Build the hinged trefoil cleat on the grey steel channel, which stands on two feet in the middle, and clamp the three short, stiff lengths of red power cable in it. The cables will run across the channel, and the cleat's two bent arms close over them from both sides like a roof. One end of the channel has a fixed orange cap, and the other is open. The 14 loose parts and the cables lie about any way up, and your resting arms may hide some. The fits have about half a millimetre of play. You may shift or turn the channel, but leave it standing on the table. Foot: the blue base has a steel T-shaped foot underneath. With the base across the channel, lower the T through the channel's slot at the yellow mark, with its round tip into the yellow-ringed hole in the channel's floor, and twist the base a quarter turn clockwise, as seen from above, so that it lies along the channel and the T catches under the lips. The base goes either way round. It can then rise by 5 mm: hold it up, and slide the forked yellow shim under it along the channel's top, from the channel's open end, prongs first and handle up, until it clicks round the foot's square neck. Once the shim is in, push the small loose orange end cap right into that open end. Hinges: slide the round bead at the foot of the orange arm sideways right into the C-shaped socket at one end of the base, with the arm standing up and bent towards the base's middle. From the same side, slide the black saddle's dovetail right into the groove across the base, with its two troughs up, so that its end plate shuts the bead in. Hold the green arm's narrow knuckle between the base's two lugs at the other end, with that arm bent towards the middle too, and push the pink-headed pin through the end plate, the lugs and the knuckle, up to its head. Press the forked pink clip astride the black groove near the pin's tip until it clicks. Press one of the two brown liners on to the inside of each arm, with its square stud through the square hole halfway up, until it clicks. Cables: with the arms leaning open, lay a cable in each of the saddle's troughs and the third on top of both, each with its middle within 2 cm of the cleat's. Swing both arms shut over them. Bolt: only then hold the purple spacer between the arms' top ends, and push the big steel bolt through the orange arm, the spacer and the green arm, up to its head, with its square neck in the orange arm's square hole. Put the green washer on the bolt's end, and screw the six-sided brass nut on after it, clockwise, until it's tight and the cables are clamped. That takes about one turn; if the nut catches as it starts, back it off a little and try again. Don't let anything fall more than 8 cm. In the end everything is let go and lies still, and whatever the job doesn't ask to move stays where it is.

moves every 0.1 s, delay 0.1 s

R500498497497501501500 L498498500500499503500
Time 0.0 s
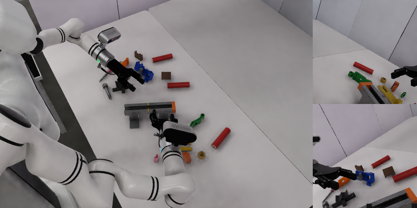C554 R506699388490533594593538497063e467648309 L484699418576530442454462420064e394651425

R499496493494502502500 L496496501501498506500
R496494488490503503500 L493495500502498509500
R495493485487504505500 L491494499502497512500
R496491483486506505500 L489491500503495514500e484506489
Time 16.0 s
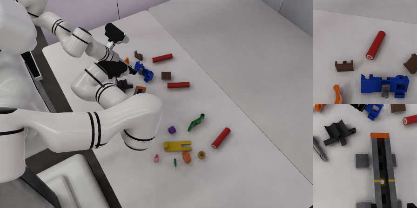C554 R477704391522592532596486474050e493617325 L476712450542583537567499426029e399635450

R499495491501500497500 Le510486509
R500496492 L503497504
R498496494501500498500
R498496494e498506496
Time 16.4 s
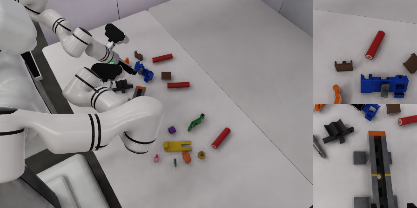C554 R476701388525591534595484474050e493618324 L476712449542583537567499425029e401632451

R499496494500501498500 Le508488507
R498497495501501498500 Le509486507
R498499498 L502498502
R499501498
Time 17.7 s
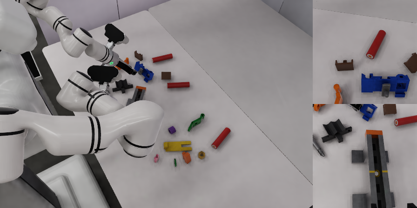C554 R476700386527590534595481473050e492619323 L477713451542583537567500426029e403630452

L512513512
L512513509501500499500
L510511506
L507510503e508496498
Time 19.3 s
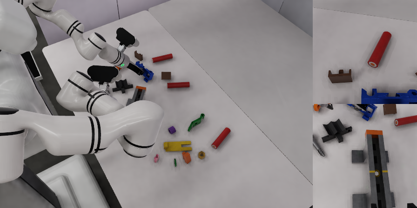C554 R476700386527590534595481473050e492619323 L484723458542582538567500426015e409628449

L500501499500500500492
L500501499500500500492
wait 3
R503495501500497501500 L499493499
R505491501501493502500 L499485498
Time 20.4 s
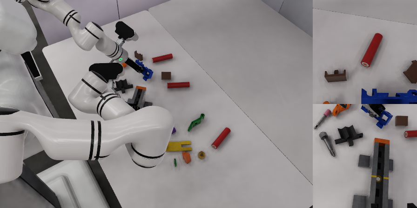C554 R478694387516589542599486493050e498609312 L484714453543585528563494423015e407622455

R521473501506485502500 L505466481486509497490
R522473501506485502500e501465464 L504467482486509498490
R523473502507486501500e498468469 L505466480485509498490e484478514
R521473502508487502500 L507465480485509497490e485482511
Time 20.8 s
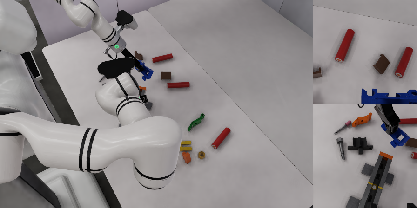C554 R484683388500586552597488519050e500595298 L486702443548588502550475417015e401611463

R521473502508487502500 L504468479485508497490
R521472504509487502500 L504468480485508497490
R518473503509488502500 L505466479484508497490
R516477499508488503500 L505467479484507498490
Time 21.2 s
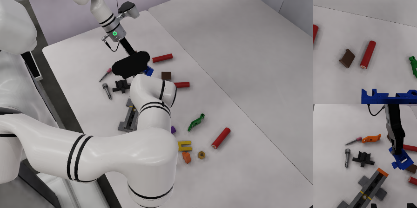C554 R492670390485578561588483543050e498591289 L488686430549582472534452419015e397606466

R514477500509487503500 L503469479484508499490
R512477501510487503500 L503470476484509498490
R512477502511486502500 L503470474484509498490
R512476503511486502500 L503470474484509498490
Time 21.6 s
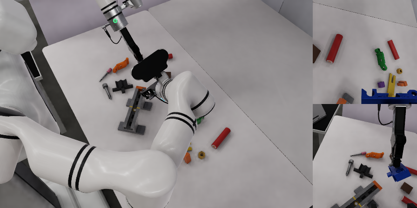C554 R498660390470568567577475559050e498598289 L489674421546572448522434428015e398608465

R512476504511487501500 L504469474484509498490
R511473506512487500500 L504469473484509498490
R509476506511489500500 L504473476486508498490
R507479506510490501500 L503476479488507498490
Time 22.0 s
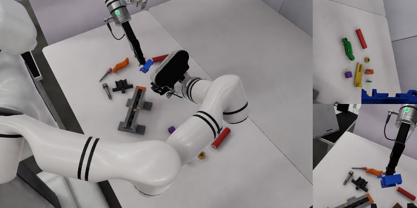C554 R504651390457557570565465568050e499602297 L490662412540557428511420442015e404611462

R503487505506494501500 L502486488494504499490
R499494505 L502495495
R499497503 L501498499
R500498502
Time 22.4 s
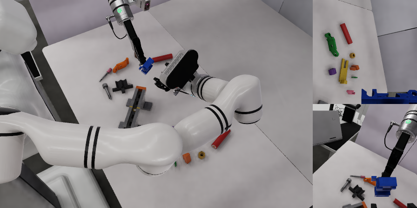C554 R505649391453553571562462569050e500602304 L491659409538553424509416446015e407611460

R500498502
R500498501
R500498501
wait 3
R495501506
R489502511500501500500
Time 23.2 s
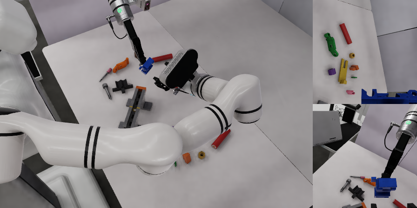C554 R504648392453553571561462569050e500602304 L491658409538553424509416446015e408611460

R486506513
R487508513
R491506508500501500500
R493508506
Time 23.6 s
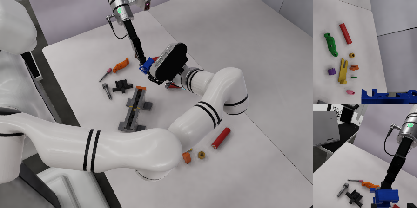C554 R498649399454552572562461568050e499604302 L491658409538553424509416446015e408611460

R495509506
R494509507
R496506504
R496505503
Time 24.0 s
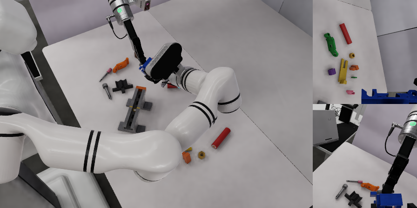C554 R497651401454552572562461568050e499606303 L491658409538553424509416446015e408611460

R496505504
R495506504
R496506504
R497505503500500500493
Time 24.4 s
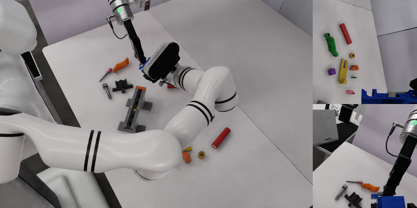C554 R496653403454552572563461568050e499606303 L491658409538553424509416446015e408611460

R497505503500500500493
R497504501500500500490
R499503500499500501493
R500502500499500501485
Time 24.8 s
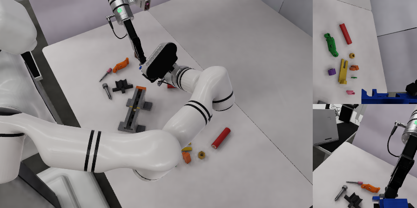C554 R495654404454552572562461568038e499607304 L491658409538553424509416446015e408611460

R500501500500500500487
R500501500500500500488
R500501500500500500488
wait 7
L500500500499500500514
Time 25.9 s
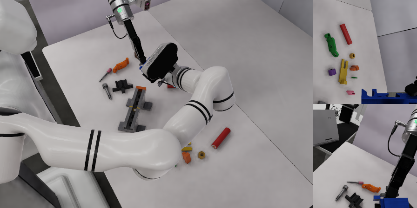C554 R495654404454552572562462568038e499607304 L491658409538553424509417446015e408611460

L500500500500500500508
L500501500500500500505
L501502502
L501501502
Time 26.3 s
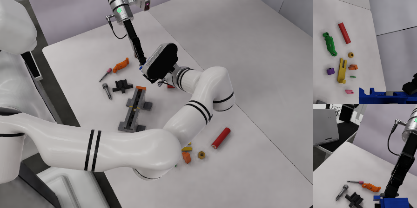C554 R495654404454553572562462568038e499607304 L491658408538553424508416446024e408611460

hold
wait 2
L499499503
L497497505
R500500500501499498490 L494492512
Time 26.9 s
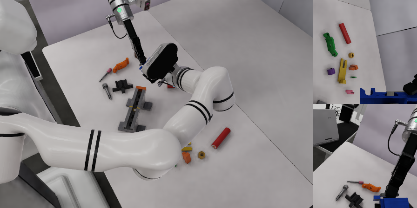C554 R495654404454553572562462568038e499607304 L490658409537553424508416446024e407611461

R500500500502497496490 L492488518
R501500500503494491490 L492488519502500499500
R500500500504492488490 L493490517503501498500
R499498501503494492490 L495493511
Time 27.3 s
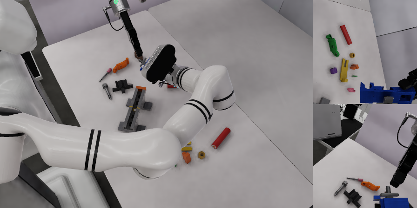C554 R495654404455554571552452571038e499607305 L487653415537554424506417444023e406608462

R500499500503493491490 L498496506505504496500
R500500500505490486490 L499496503509508493500
R500499501505489485490 L500496502511510491520
R500499501505489485490 L500497502512511491520
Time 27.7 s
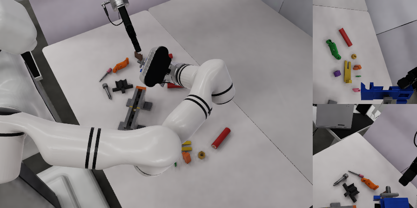C554 R495655404455558568534440573038e499606306 L486652417535558427493424436031e407605463

R500499501505488485490 L500497501512511491512
R500500500505488485490 L500496500512512491500
R500499501505488485490 L499497501512512491500
R500499501505487485490 L499497501512512492500
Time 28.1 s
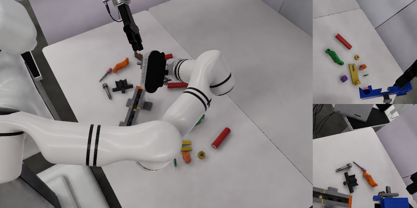C554 R495655404457562565507430571038e499604307 L486651417531566432471438427043e409601462

R500498501505487486490 L499497501511513492500
R500499500505487486490 L500496500511513492500
R500499500505487486490 L501497501511513493500
R499499501504487487490 L500497501511514493500
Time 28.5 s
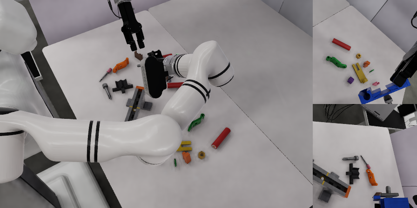C554 R495654404458566562479427564038e500602309 L486650417527573437450455426043e412597461

R499499501505486487490 L500497501510513493500
R500499501505486486490 L500497501510514493500
R499500501504487487490 L500497502510514493500
R499499501504486487490 L500497500510514494500
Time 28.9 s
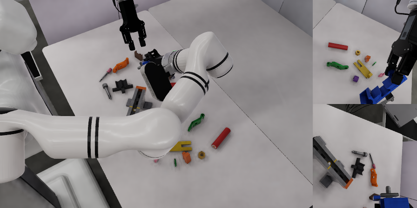C554 R495654404459570558453429552038e500601312 L486649417523579443431472433043e416593458

R500499501505486487490 L499498501510514495500
R500499501505486487490 L500497500509515494500
R499500501504485488490 L500497500507513495500
R499499501504485488490e499499510 L500498500506511497500
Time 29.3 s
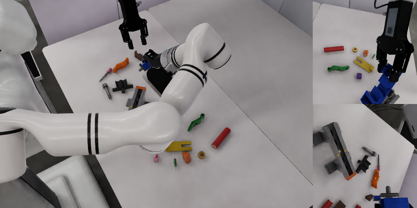C554 R495654404461574554430437535038e500599314 L486648418518584450416487447043e419589456

R499499502504485488490 L500499500504506499500
R498501500504485488490
R499500501504485488490
R500500501503484488490
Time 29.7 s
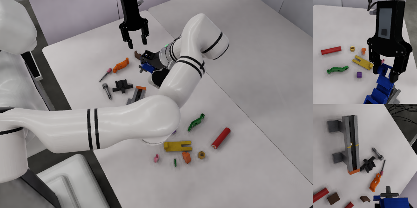C554 R495654404462577551416448517038e499598317 L486647418517586452413489451043e421588454

R499500501503484489490
R498500501504485489490
R499500500503485489490
R500500500503484489490
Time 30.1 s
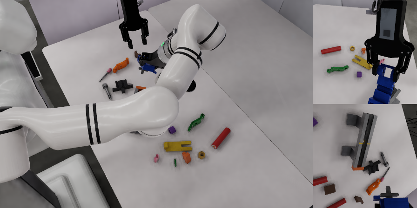C554 R494654404464581546407464491038e499596320 L486647418517586452413489451043e421588454

R500500501503484489490
R500501501503484489490
R500500501503484490490
R500500500503484490490
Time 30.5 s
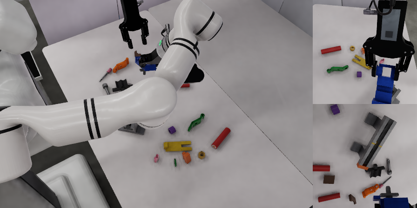C554 R495654404466584543408480467038e498594323 L486647418517586452413489451043e421588454

R499500500502486491490
R499500500502487493490
R500500501501492496490
hold
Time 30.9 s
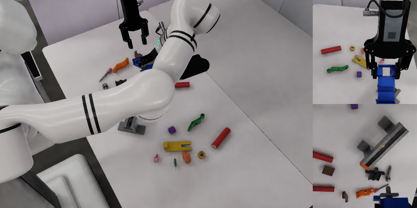C554 R495654404467586540413489451038e498593326 L486647418517586452413489451043e421588454

hold
hold
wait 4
L504506493
L507512487
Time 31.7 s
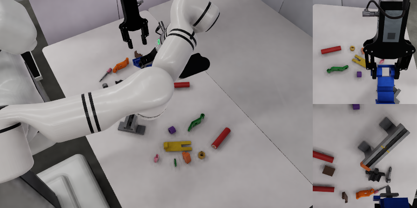C554 R495654404468586539414490451038e498593326 L487648417517586452414489450043e422588454

L508515483500500499500
L506514485
L503512490
L503510493
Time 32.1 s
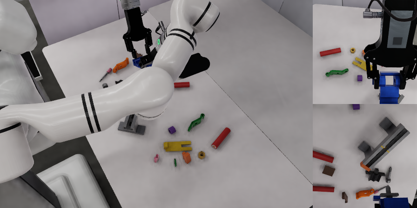C554 R495654404468586539414490451038e498593326 L489654411517586452414490450043e423591452

L502510494
L501509495
L501507496
L501504497
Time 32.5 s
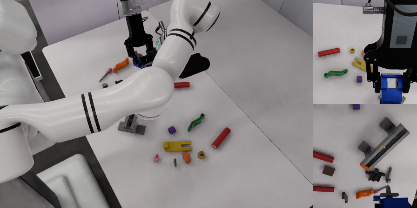C554 R495654404468586539414490451038e498593326 L490657410517586452414490450043e423593452

L501505497500500500495
L501506497500500500495
L501506497
L501504497499500500494
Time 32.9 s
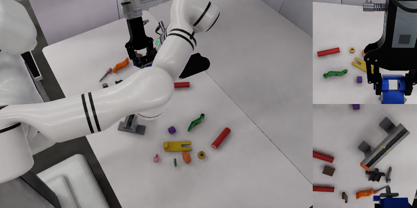C554 R495654404468586539414490451038e498593326 L490659408517586452414490450039e424594451

L501503498500500500494
L501501500500500499485
L500500500500500499487
L500500500500500500489
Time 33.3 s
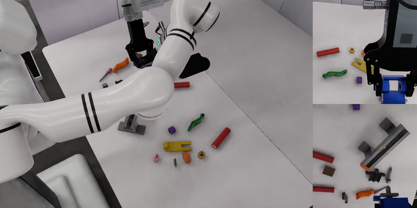C554 R495654404468586539414490451038e498593326 L490660408517586452414490450034e424595451

L500499501500500500489
L500499500500500500489
hold
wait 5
R500500500500500500514
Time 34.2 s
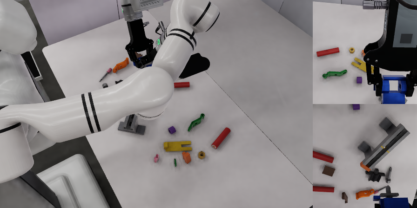C554 R495654404468586539414490451038e498593326 L490660408517586452414490450034e424595451

R500500500500500500508
R500500499500500500505
hold
hold
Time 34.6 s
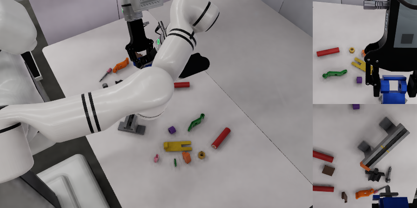C554 R494654404467586539414490450047e498593326 L490660408517586452414490450034e424595451

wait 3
R501498499
R502495498
R505488495
R507481493
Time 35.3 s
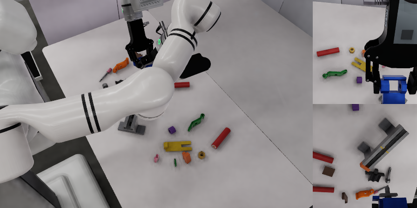C554 R495653403467586539414489451047e498592325 L490660408517586452414490450034e424595451

R507480489502499500500
R505481486504499500500
R498498482508497501500 L499504500501498501490
R490513480512495502500 L498508499502497502490
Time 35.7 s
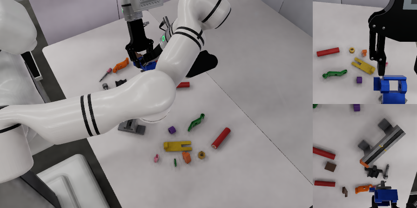C554 R496645398466583544416493447047e499592317 L490660408517586453415489449034e424595451

R486526481513495502500 L496515499503494505490
R483529485514495502500 L495521498504491507490
R486522489510497503500 L496517497504494505490
R485522492509497503500 L495517496504493505490
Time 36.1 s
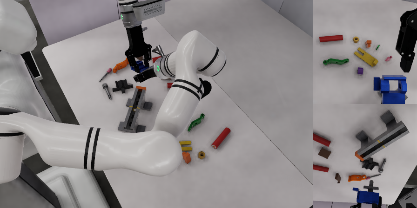C554 R490655392460573555420502440047e498606301 L488666408515590459421486440034e424596451

R481524495513496501500 L494522496505490507490
R481524493510497502500 L495520495505493506490
R482525494510498502500e480537483 L496519495505493505490
R480526497513497501500e474541484 L495521495505491505490
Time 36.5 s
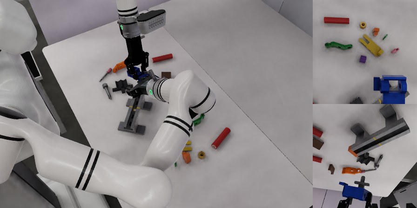C554 R483663390457563565424513436047e492619292 L487674407512594468433484428034e426597449

R479527496510497502500 L494520495505492505490
R479524498510498502500 L495519495505492505490
R477526499512498501500 L495521495506491505490
R477528498511498502500 L494521495506492504490
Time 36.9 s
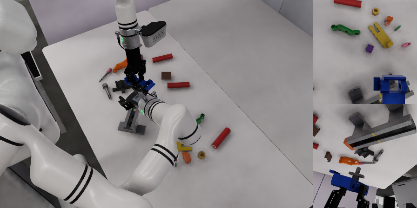C554 R474674389453552572428525435047e482632287 L484683406508597478446485417034e429599445

R478527500511499502500 L495520494505492504490
R477527502512499501500 L495520495505491504490
R475528502511499502500 L495520495506491504490
R476527504510499502500 L494520495506492504490
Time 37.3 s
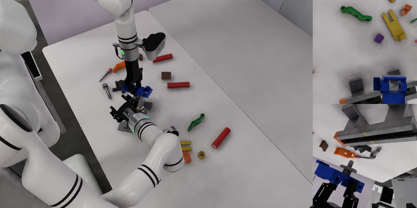C554 R466686389451539578430536438047e471642287 L482691405505599487460490409034e431601441

R478524505509499502500 L495519495506492503490e506512485
R480519505508499502500 L496516496505493502490e505512487
R483515504507499501500 L495514496503495502490
R487511504505500501500 L496511498503496502490
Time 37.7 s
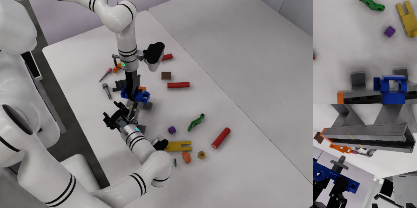C554 R459695390450530581432544442047e464648291 L480698404502600494470495405034e434605436

R490509505503500501500 L498509498503497502490
R492507505502500501500 L498507498502497501490
R494505504502500501500 L498506499502498501490
R494504504 L498506499501499501490
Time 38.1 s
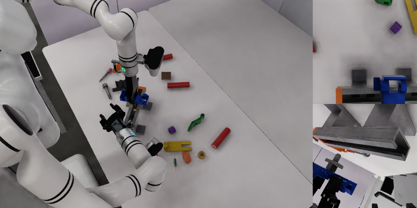C554 R456698391450527582431545443047e462649294 L479700404501600497475498403034e435606433

R495504504502500500500 L498505498501498501490
R495504504503499500500 L498505499502498501490
R495504504 L499505499502498500490
R496501504 L499504499
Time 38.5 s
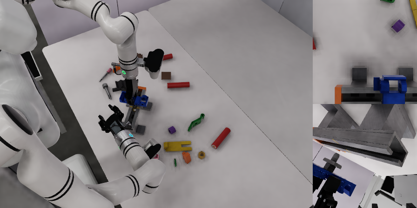C554 R454701392450525583431546444047e461650296 L479702403500600499478499403034e435606432

R497499502 L499502500
R498499501 L499502500
R499499501
hold
